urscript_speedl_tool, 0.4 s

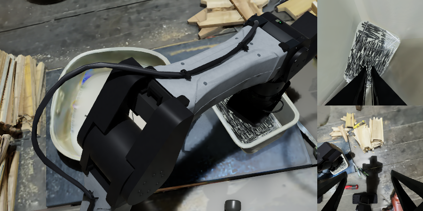R 288 403 251, 2 88 48, 100 1 -6, 98. L 62 675 301, -11 99 8, 64 1 77, 13. Camera 719, -15 89 43, 99 17 0

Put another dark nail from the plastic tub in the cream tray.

speedl(in_tool([0.000, 0.000, 0.000, 0.00, 0.00, 0.00]), a=5) # right
rq_move(0) # right
speedl(in_tool([0.000, -0.001, -0.001, 0.01, 0.00, 0.00]), a=5) # left
rq_move(225) # left
